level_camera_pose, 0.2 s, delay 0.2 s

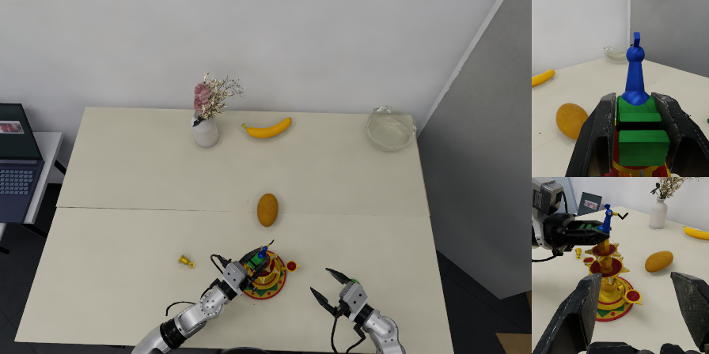R 119 906 186, -73 17 67, 68 0 74, 54. L -25 932 255, 70 -1 71, 71 1 -70, 26. Camera 1107, -1 89 46, 100 2 0
R530726296427517567568500574054 L494733314570499571571501430026

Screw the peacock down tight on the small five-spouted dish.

L493733314583500555555501417000
